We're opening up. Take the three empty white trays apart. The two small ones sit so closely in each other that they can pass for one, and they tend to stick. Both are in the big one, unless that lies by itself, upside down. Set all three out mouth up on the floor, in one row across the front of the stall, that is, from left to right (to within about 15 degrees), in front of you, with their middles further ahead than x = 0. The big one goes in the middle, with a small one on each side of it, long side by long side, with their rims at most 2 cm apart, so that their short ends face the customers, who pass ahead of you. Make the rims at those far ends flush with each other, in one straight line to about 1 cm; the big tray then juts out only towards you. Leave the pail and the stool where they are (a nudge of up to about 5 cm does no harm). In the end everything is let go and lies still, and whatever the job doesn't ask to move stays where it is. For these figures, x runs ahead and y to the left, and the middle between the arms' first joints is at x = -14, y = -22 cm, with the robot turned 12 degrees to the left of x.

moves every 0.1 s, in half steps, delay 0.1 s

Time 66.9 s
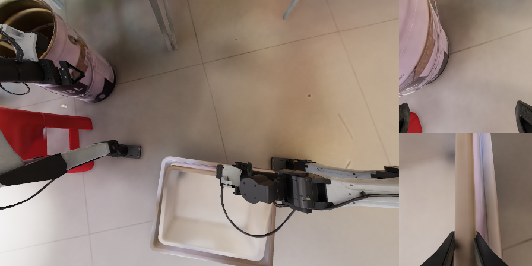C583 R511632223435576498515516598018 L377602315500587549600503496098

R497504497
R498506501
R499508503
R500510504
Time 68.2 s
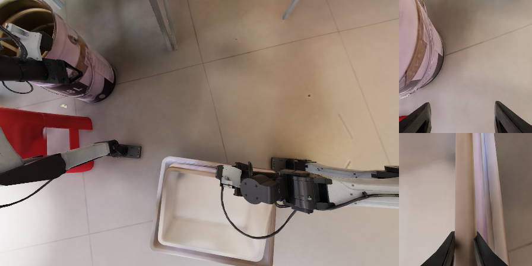C583 R511631222434575496515519597018 L381602317504587549600500490054

R502510504 L594518524496524474467
R502508504 L597518521495522472486
R501510502 L597520515491522471500
R501508502 L598520508489524472500
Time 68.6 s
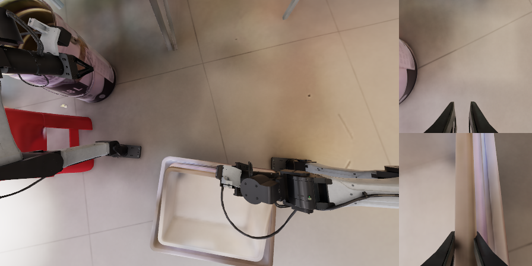C583 R510631222434575496515519597018 L395604321520586547597490477015

R501508502 L599520505489524472500
R501508502 L601518500489524472500
R501508502 L601518494487524473500
R501508502 L599518490485524474500
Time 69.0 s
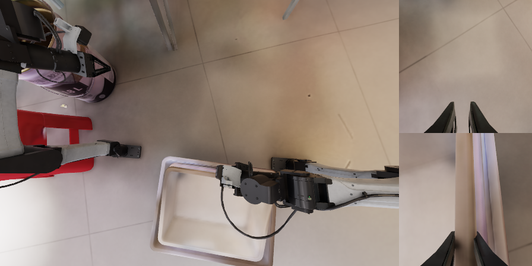C583 R510631222434575496515519597018 L410607323536585539591478465015

R501508502 L600518485485524474500
R501508502 L599518479483524474500
R503508501 L600516475481524475500
R503508501 L570512480486516482500
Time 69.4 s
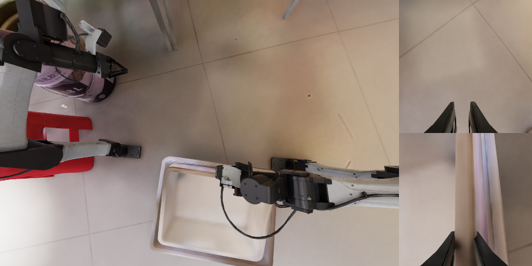C583 R510631222434575495515519597018 L425610322550582529583466455015

R503508503 L568512477484516483500
R503508503 L574512470484518483500
R503508501 L589516464481522480500
R503508501 L565514474483516485500
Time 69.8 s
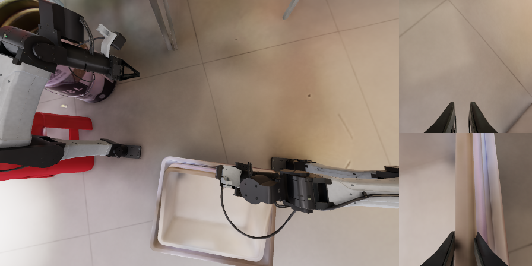C583 R510631222434575495515519597018 L436611319558579520575457450015

R503508503 L563514468481516486500
R503508503 L568512461481520484500
R503506501 L584512451479524480500
R503506501 L561510464483518485500
